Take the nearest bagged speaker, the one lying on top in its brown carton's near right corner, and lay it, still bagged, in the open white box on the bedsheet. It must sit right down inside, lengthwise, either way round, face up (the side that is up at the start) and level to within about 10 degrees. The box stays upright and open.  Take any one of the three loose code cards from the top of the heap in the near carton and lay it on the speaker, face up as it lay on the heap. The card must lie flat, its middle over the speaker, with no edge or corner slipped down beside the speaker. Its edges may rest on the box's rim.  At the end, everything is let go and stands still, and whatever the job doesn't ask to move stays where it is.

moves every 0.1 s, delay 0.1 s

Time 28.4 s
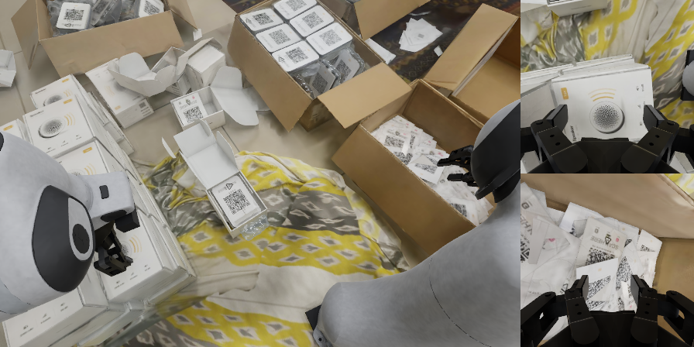C563 R635682345458585531431448551050e578557277 L434642282502600500541499409085e481556175

hold
hold
hold
R494506509497501496460
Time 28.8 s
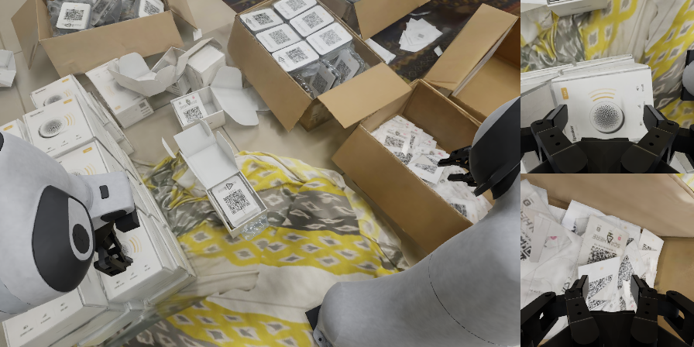C563 R635682346458585531431448551050e578557278 L434642282502600500541499409085e481556175

R489514517493501491460
R483520524490500487460
R483520522490500487464
R489518518490500488473
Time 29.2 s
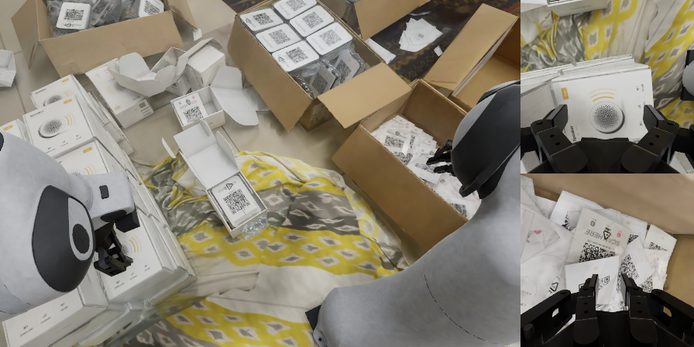C563 R630688353469592523426462555023e574558281 L434642282502600500541499409085e481556175

R489517517490500488482
R487517521490500488491
R488517520491501488500
R494511511495501493500
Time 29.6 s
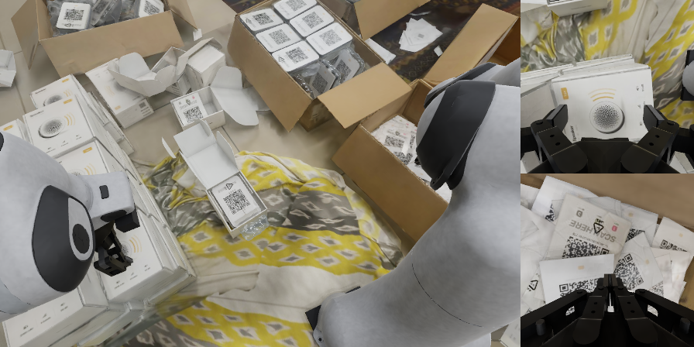C563 R623696362488599509421485559002e568561288 L434642282502600500541499409085e481556175

R497508508496500494500
R498506508495500494499
R494508512494500493499
R492509512496500494499
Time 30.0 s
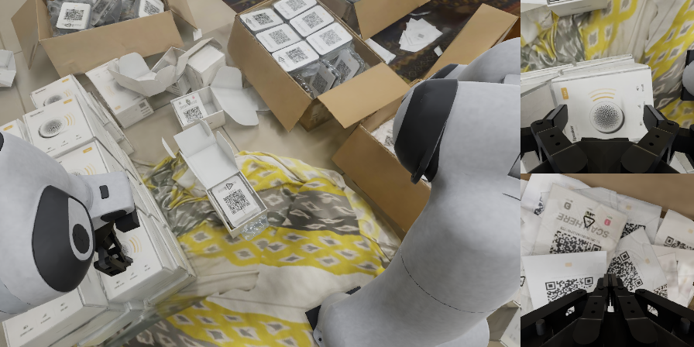C563 R621699366496600502419496559002e564564293 L434642282502600500541499409085e481556175

R500504503498500497499
R504502498
R502504499
R500507500
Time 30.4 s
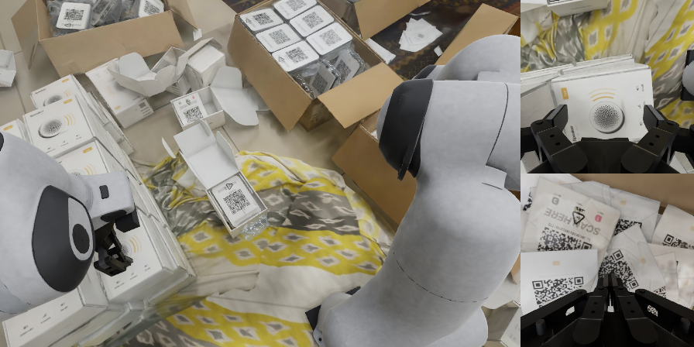C563 R621701366499600500419499559002e562566296 L434642282502600500541499409085e481556175

R500509501
R501508501
R501507501
R501504502
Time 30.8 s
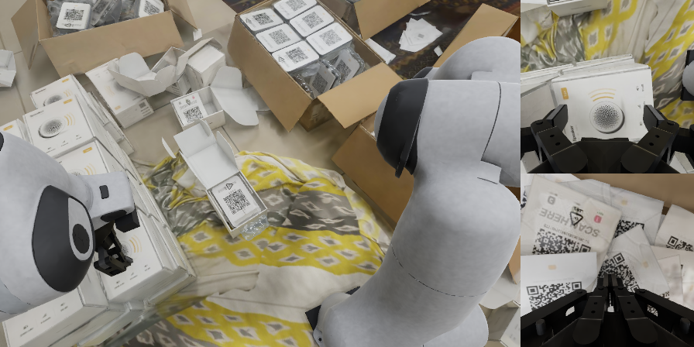C563 R621704366499600500419499559002e562567298 L434642282502600500541499409085e481556175

R501502501
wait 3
R500499501
R501497501
R501497500
R500498499
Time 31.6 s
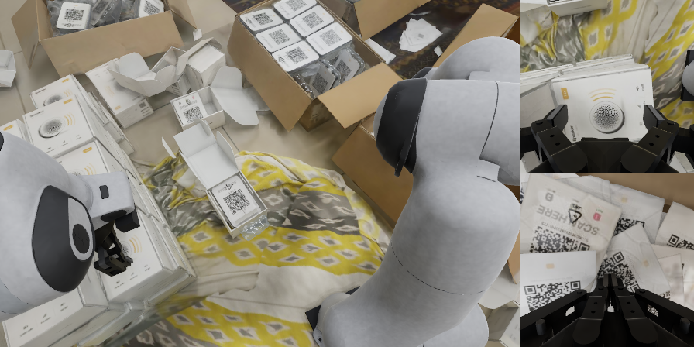C563 R621704367499600501419499559002e562567298 L434642282502600500541499409085e481556175

R504498497
R509498496
R513497495
R513497496
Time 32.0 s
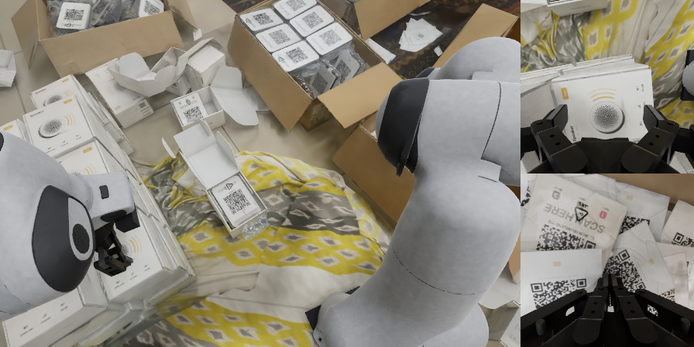C563 R624704366499600501420499559002e563567298 L434642282502600500541499409085e481556175

R511497497
R511498496
R512498495
R513498496
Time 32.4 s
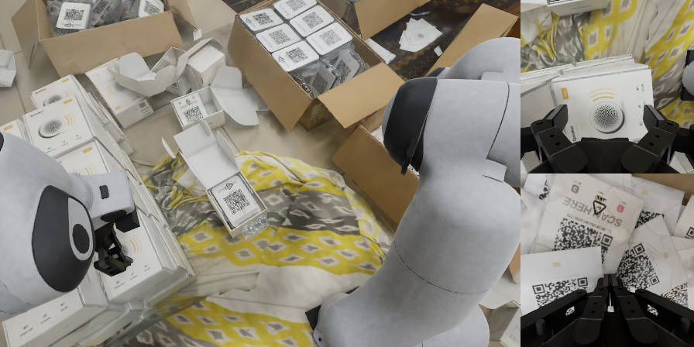C563 R628703364499600501419499559002e565567298 L434642282502600500541499409085e481556175

R512498497
R512499496
R507499497
R503499499
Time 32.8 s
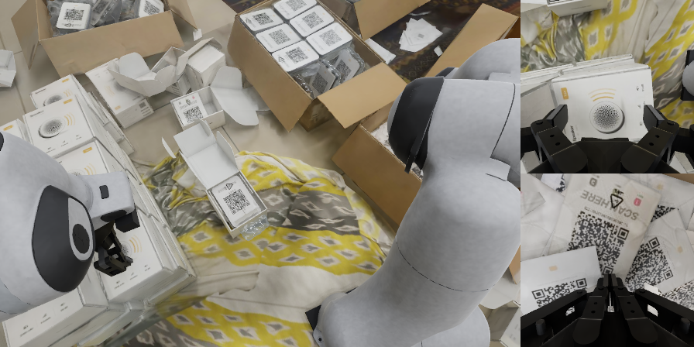C563 R633702363499600501419498559002e567567298 L434642282502600500541499409085e481556175

R499488499
R498475500
R504470489505501506540
R510475478509501513540
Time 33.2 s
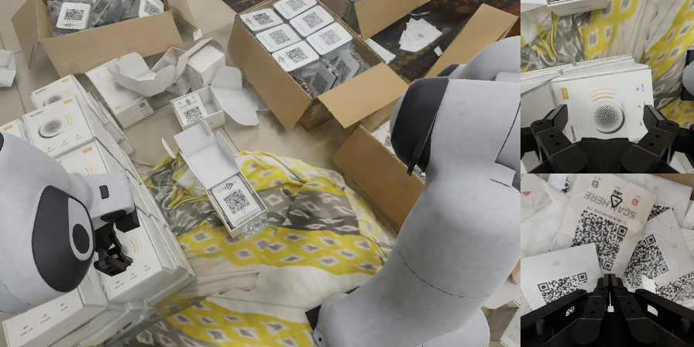C563 R633697364498600502419497559003e567565295 L434642282502600500541499409085e481556175

R519483467512500516540
R517482472512499516536
R511481480512499515528
R512482478512500516519
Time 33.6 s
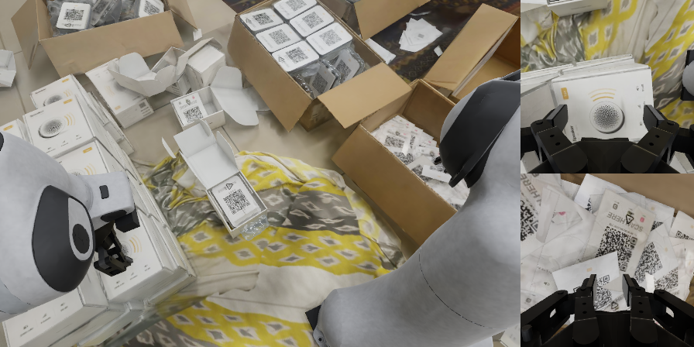C563 R640687351474595519424468556040e577560284 L434642282502600500541499409085e481556175

R516481476512500516510
R515479476512499516500
R508488487506499509500
R502498498
